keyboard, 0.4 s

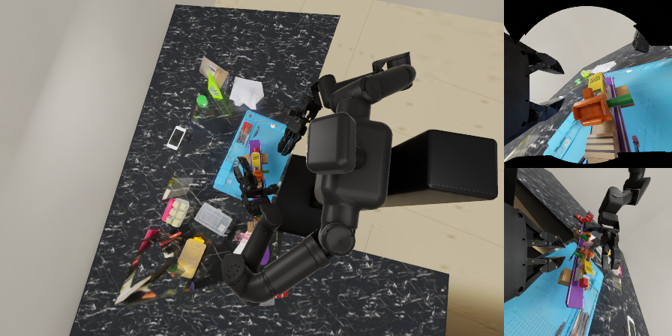R 138 1127 299, -47 46 -75, -54 53 66, 23. L -64 1114 241, -38 42 83, -31 79 -54, 65. Camera 1259, 0 98 19, 100 0 0

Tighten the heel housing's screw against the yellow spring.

R> d3 r3 w16 i8 q6 j13
